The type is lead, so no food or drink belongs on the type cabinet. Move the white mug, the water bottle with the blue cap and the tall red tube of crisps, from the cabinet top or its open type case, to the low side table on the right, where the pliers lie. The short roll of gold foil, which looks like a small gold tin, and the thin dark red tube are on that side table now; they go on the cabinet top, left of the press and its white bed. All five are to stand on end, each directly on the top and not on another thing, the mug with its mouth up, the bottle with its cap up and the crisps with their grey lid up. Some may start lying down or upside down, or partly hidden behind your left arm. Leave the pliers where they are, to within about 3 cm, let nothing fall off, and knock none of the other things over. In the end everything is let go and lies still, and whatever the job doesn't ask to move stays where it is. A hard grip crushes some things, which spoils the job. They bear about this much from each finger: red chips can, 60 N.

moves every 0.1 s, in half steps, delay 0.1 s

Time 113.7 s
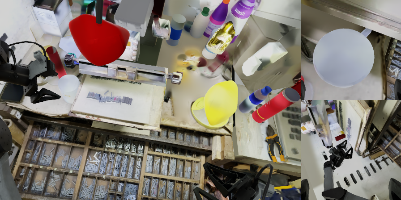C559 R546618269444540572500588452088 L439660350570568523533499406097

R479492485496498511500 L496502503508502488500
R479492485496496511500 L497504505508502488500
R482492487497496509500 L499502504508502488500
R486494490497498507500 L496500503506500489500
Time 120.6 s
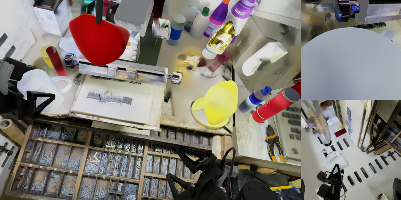C559 R531623279439538570495586449097 L446625323553554566585471456079

L573496477480488463490
L576500481475488460490
L567506487476488464490
L567512489473486462490
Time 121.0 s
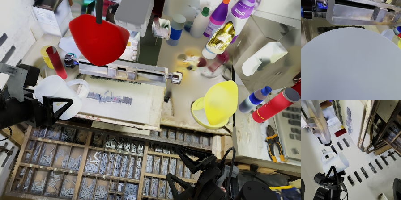C559 R531623279439538570495586449097 L460623318559549564580455461079

L569516490471486460490
L558518494472486464490
L558522494470484465490
L560524494470482465490
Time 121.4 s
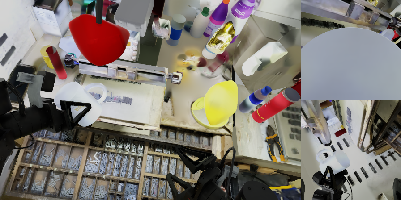C559 R531623279439538570495586449097 L473622314566543561571438467079

L550524496471484470490
L548524494468480467490
L552524495470478467490
L542524497473480472490
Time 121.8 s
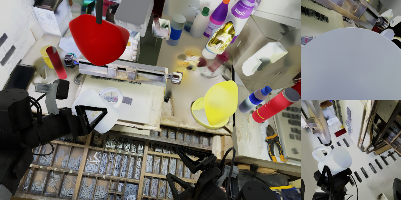C559 R531623279439538570495586449097 L485623310572537559559424475079

L544524495470478469490
L548524496472474466490
L538522500475476472490
L536524498471472470490
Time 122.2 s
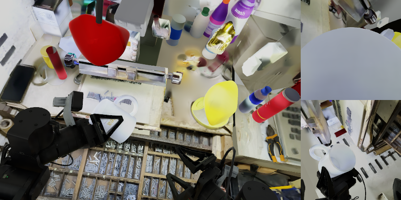C559 R531623279439538570495586449097 L497624304577529557545412484079

L540522499472470466490
L529520503477472473490
L527520504475470472490
L527518506479468471490
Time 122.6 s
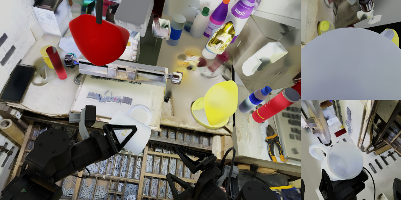C559 R531623279439538570495586449097 L506625298579523557530405496079

L523514506481470473490
L516518509480470475490
L509514515484468478490
L509512515487470482490
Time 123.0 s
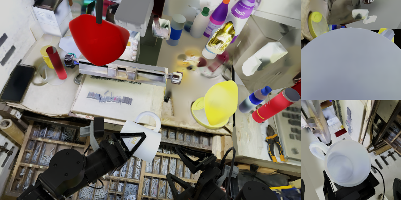C559 R531622279439538570495586449097 L513626293580516558516401506079

L503512518487472486490
L496512525490474490490
L496514525492476491490
L498514523495478493490
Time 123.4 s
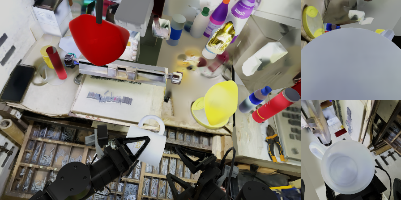C559 R531622279439538570495586449097 L516625291578512561506401511079

L501518520493480495490
L501522520493480495490
L501520520493480497490
L498520523494480499490
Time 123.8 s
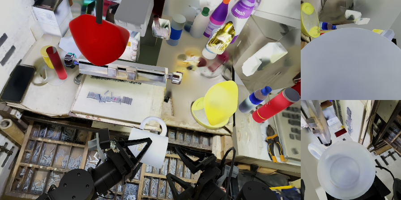C559 R531622279439538570495586449097 L518625289578508562500401514079

L493518528496480503490
L491516530499482504490
L491516528499484504490
L492516526499484504490
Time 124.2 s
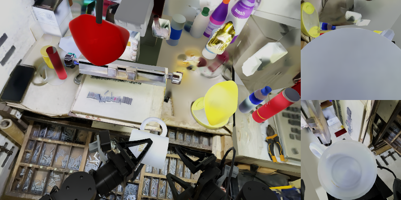C559 R531622279439538570495586449097 L519626289577509564498401515079

L492516526499484504490
L492512522501486504490
L494506515500490502490
L495502509
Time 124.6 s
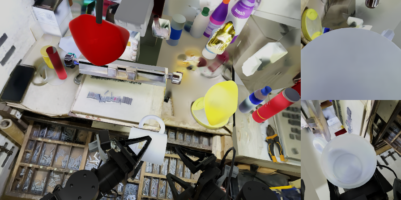C559 R531622279439538570495586449097 L518627291573510567499401516079

L499500504
hold
hold
hold
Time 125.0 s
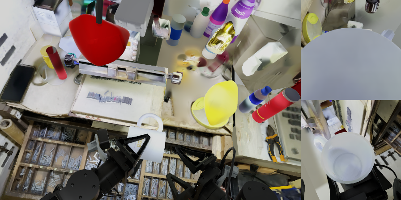C559 R531622279439538570495586449097 L517628292571510569499401516079

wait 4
R490506512
R482510525502498500500
R478516536
R478526540
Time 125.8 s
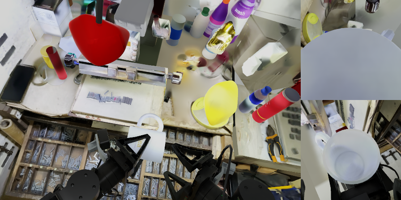C559 R529622281438536570496587451097 L517628292571511569499401516079

R478524540
R480522538496504499500
R489514530
R491508528
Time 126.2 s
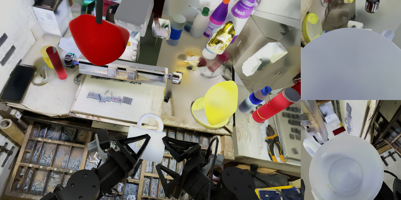C559 R525627285437538568498586450097 L517628292571511569499401516079

R493500530
R491498528
R493498528
R494492525
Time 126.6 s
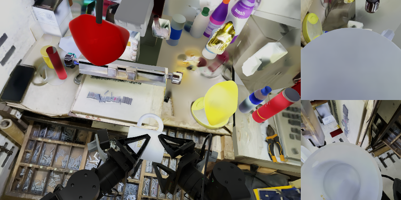C559 R523629287438539568498586449097 L517628292571511569499401516079

R494490525
R492490526
R492488526 L500496500
R496486523 L500496500
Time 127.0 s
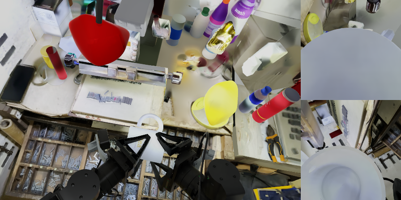C559 R522630289438539568498586449097 L517628292571511569500401516079

R497484519 L500494500
R499482518 L500494500
R499482518503502504492 L500494500
R499482518503502504492 L500494500
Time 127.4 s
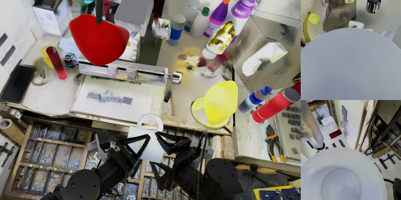C559 R521631290438539568498586449095 L517628292571511569500401516079

R498484514502502502484 L500496500
R499488508502502502484 L500496500
R501490506502502502484 L500496500
R500496502502502500484
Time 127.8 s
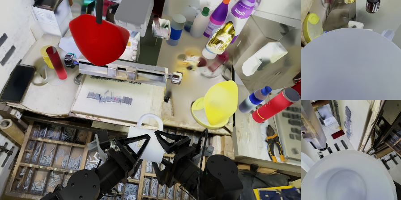C559 R521629291438538569497586449081 L517628292571511569500401516079

R500496502502500500492
R500496502502502500492
R500496502502502500492
R500496502
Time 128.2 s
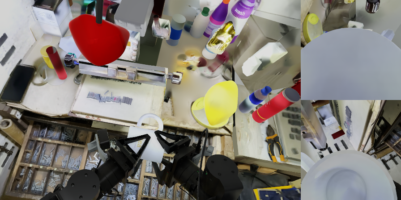C559 R521629291438538569497586449081 L517628292571511569500401516079

hold
hold
hold
hold
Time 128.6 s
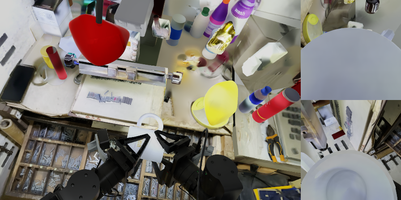C559 R521629291439538569497586450081 L517628293571511570499401516079

hold
R500498500 L500500500500500500520
R500500500 L500500500500500500520
L487502486498500502513
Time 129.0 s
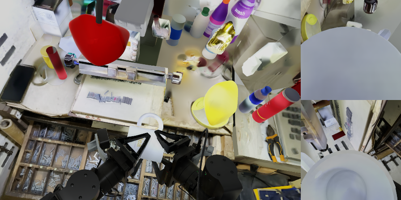C559 R521629292440538570497586450081 L517626293571509570498401514091

R497500496 L473512472
R524506498503500491490 L454510457
R555514499506504485490 L443514449
R578528495506508475490 L450522458
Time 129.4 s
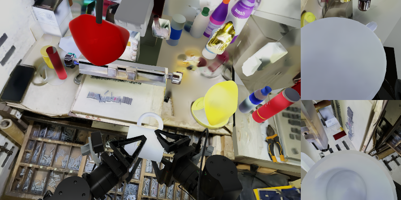C559 R522629292440539570496586449081 L513623288572508569498401514098

R587530489509508470490 L463538474495496505500
R582532480511506468490 L477572486488496514500
R555522478512500474490 L485584496485496517500
R556524480509498472490 L490576504486496515500
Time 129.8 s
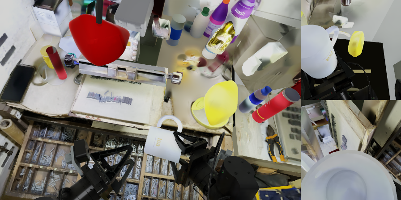C559 R536634293452545576503587451080 L507616281573500568492401508098

R564528483507498470490 L495576507485496517500
R579534485506500466490 L495578507485496517500
R550524483506496475490 L495576507487496516500
R549524488504494473490 L495572507486496515500
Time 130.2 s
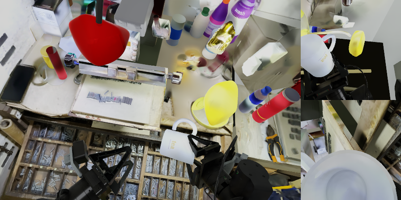C559 R548638293463549579513587452080 L507617281573501568493401509098

R558526492501494471490 L497560507488496512500
R575528497500498465490 L497536507493496507500
R551520500502494473490 L497520507495496505500
R552510507502492473490 L497512505
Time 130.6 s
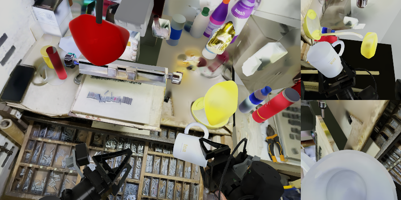C559 R559642293472555579523584450080 L507624281573508568498401514098

R562502516501492471490 L498506502
R577500521501494467490
R556492517504492473490
R556490519503492471490
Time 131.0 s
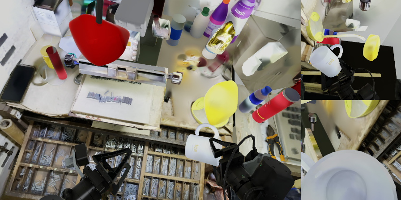C559 R570646295481560577534578447080 L506625282572509569498401515098

R563492522501492469490
R580496527499494468490
R560496520500494474490
R560494520500494474490
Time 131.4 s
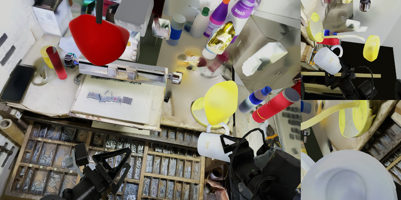C559 R581647298489564576544572446080 L506625282571509569498401515098

R565494523497492472490
R580494529497494468490
R562494520498494474490
R560496520496494474490
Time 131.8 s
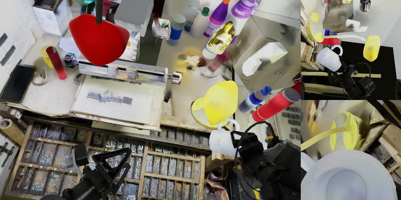C559 R592647302498567574552564444080 L506625282571509569498401515098

R565496525493492473490
R581496533495494468490
R563496522496494474490
R563498522494494475490
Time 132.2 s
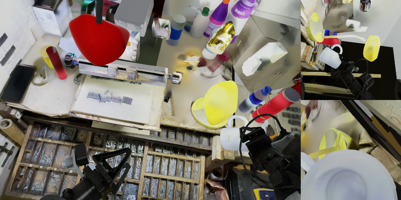C559 R603649307506570571560554441080 L506625282571509569498401515098

R566500527494492475490
R581504535493492471490
R563504522494494477490
R561508522492494477490
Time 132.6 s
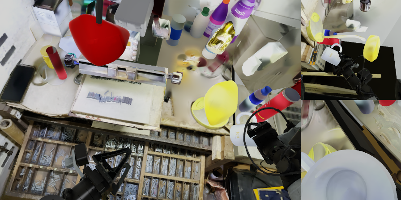C559 R613650312514571569567544440080 L506625282571509569498401515098

R562510530492492477490
R574514540493492473490
R559514524494492479490
R559520523492492477490
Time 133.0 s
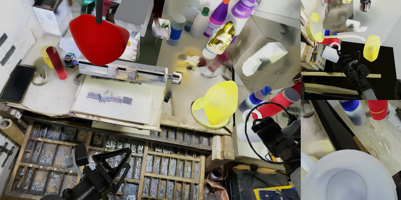C559 R622654317520573566572535440080 L506625282571509569498401515098

R562518532494492477490
R570522543493490473490
R556518529494492479490
R551526528494492479490
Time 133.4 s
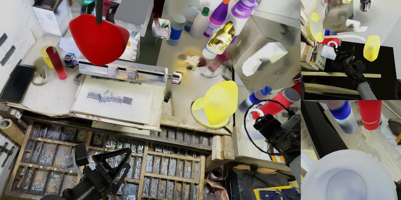C559 R631660323525573563577525441080 L506625282571509569498401515098

R552530534494492479490
R558538543494490477490
R545530527495492481490
R541534526495492481490
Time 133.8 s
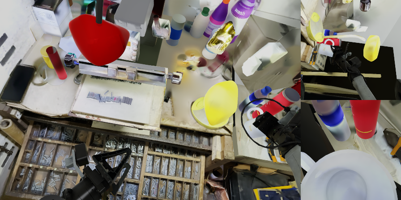C559 R638667329530573561580515442080 L506625282571509569498401515098

R544536533495492481490
R552542544496492478490
R539534528495494483490
R532536523496494487490
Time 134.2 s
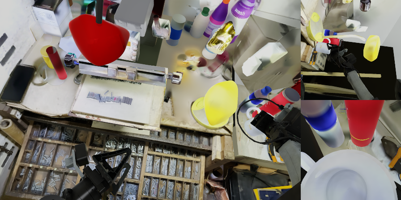C559 R644676335534572560583507444080 L506625282571509569498401515098

R528528524498494488490
R529522530500496490490
R524522522498496490490
R523518518499496492490
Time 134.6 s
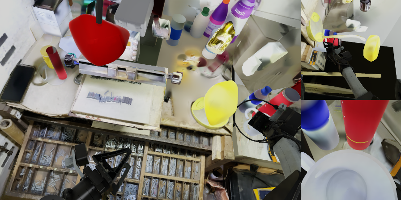C559 R647683338536572559583503445080 L506625282571509569498401515098

R518514511501496494490
R514508508501496494490
R511506506
R511508506
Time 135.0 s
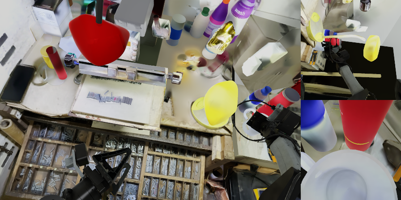C559 R648687340537572559584502445080 L506625282571509569498401515098

R511508506
R511508506
R511502504
R511496504
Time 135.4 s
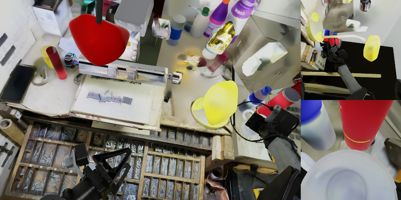C559 R649690340537572558584501445080 L506625282571509569498401515098

R511490504
R511490504
R511490504
R509492505
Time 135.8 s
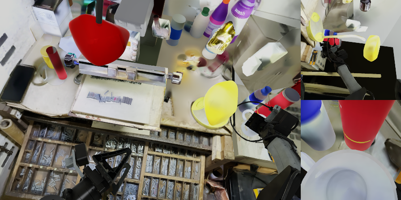C559 R649690340537572559584501446080 L506625282571509569498401515098

R504496501
hold
hold
R502502498
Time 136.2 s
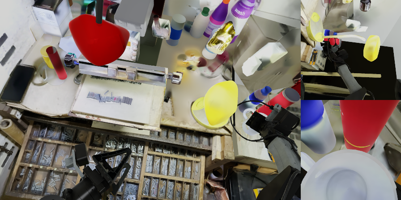C559 R650689341538571560585500447080 L506625282571509569498401515098

hold
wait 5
R499508496
R499518492500502502490
R498524488
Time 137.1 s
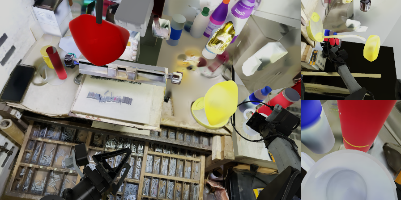C559 R650689341538570560584500447080 L506625282571509569498401515098

R495532483
R492542477495502507490
R490544477493500507490
R489536482495500507490
